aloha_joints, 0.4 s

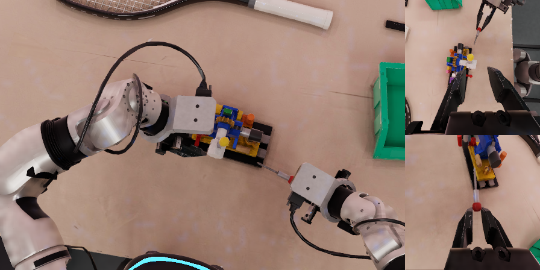R joints -57 -86 75 -10 49 5 30, 278 -146 63, 33 59 -74, 94 -29 18, 14. L joints -87 57 -54 -7 -50 58 -56, 287 27 177, 5 -63 -77, -99 -10 2, 38. Camera 81 -19 936, 27 6 -96, 22 -98 0
[-1.516, 0.993, -0.936, -0.114, -0.872, 1.016, -0.980, 0.47, -0.998, -1.504, 1.301, -0.181, 0.856, 0.093, 0.521, 0.17]

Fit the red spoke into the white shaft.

[-1.525, 0.987, -0.938, -0.099, -0.857, 1.014, -0.984, 0.48, -1.001, -1.419, 1.190, -0.233, 0.778, 0.167, 0.496, 0.00]
